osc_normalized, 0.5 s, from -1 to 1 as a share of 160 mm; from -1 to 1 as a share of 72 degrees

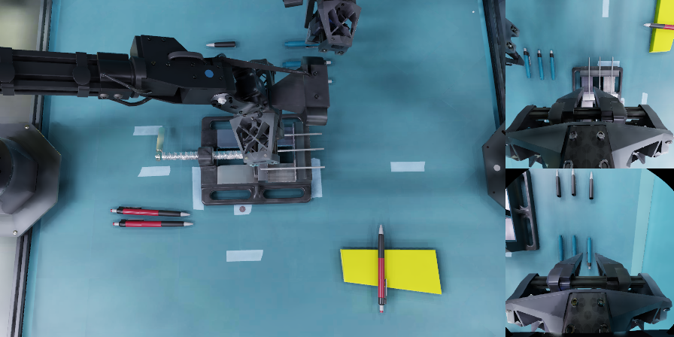R 257 -81 53, -1 35 -94, 100 2 0, 26. L 63 -16 90, 0 -37 -93, -100 -1 0, 20. Camera -156 1 782, 22 3 -98, -1 -100 -4

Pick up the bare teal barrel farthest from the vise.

[0.003, 0.003, -0.040, 0.000, 0.000, 0.000, 0.25, -0.007, 0.003, -0.087, 0.000, 0.000, 0.000, 0.43]
